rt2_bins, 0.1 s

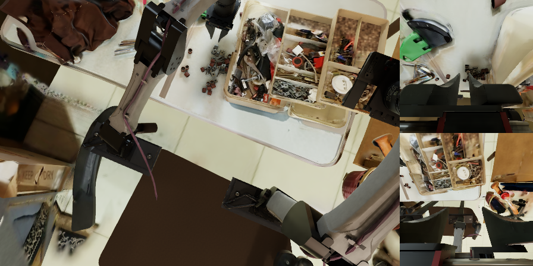R 268 -277 316, 48 -1 -88, 0 -100 1, 87. L 426 99 47, -1 2 -100, 0 -100 -2, 22. Camera 9 -19 853, 14 6 -99, 39 -92 0

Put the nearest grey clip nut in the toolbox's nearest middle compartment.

0 128 128 128 128 128 128 0 128 128 128 128 128 128 193
